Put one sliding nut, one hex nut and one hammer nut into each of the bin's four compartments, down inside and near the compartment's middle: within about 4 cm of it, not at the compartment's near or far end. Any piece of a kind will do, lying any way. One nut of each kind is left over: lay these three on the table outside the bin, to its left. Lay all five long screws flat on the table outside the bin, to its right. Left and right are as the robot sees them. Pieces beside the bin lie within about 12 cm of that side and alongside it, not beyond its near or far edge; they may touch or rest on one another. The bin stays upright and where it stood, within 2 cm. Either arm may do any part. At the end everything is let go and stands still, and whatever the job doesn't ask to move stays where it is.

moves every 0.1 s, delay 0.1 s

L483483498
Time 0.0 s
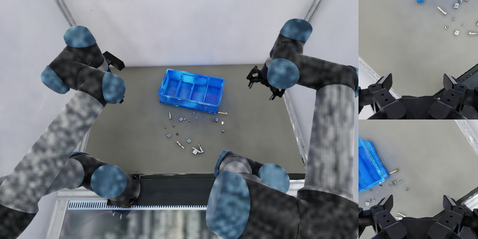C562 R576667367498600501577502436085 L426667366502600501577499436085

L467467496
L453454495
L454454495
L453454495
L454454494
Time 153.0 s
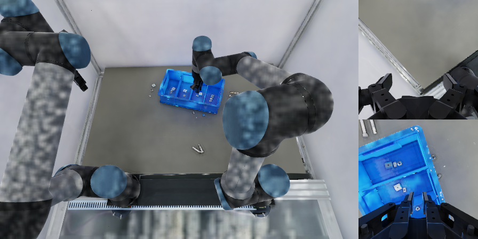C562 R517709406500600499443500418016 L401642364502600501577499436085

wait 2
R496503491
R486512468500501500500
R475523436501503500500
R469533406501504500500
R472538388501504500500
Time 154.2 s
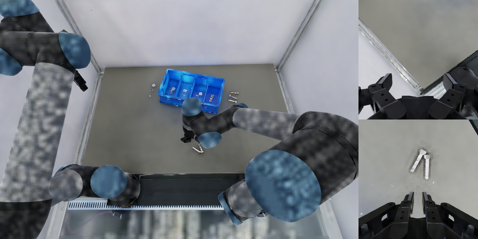C562 R506731343500600499438500422016 L401642364502600501577499436085

R500501494
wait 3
R503502498
R506505496
R508507494
R508507495
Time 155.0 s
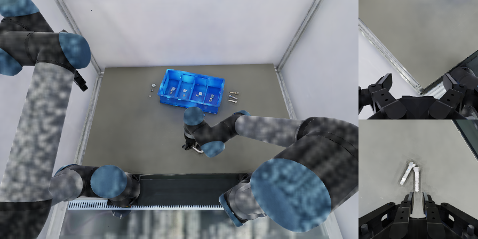C562 R507734338500600499438500422016 L401642364502600501577499436085

R506510497
R504514500
R502513502
R502510502
R502506501
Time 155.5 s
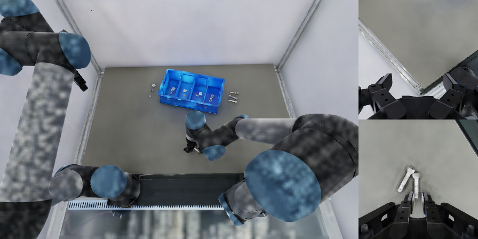C562 R509738337500600500438500422016 L401642364502600501577499436085

R502505501
R502502501
R502501501
R502500501500500500484
R501500501500500500484
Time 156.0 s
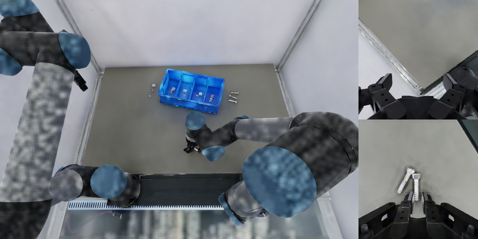C562 R509739336500600500438500422015 L401642364502600501577499436085

R501500501500500500486
R501500501500501500493
R501481501500501500493
R500462500500500500493
R507447508501497500493
